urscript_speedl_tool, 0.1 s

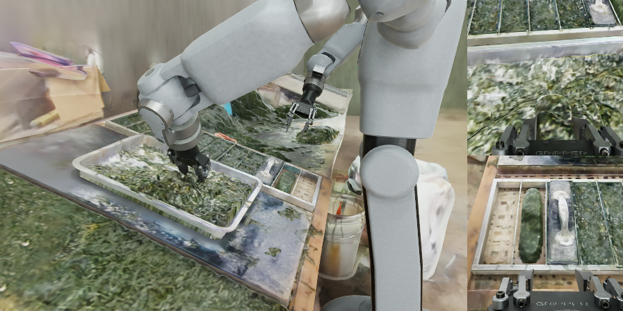R 214 256 1198, -41 75 -53, -91 -29 29, 49. L -93 277 784, 4 73 68, 88 30 -37, 42. Camera 437, 0 27 96, 100 0 0

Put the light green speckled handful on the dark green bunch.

speedl(in_tool([-0.059, 0.026, -0.059, -0.02, -0.02, 0.00]), a=5) # right
rq_move(129) # right
speedl(in_tool([0.000, 0.000, 0.000, 0.00, 0.00, 0.00]), a=5) # left
rq_move(255) # left
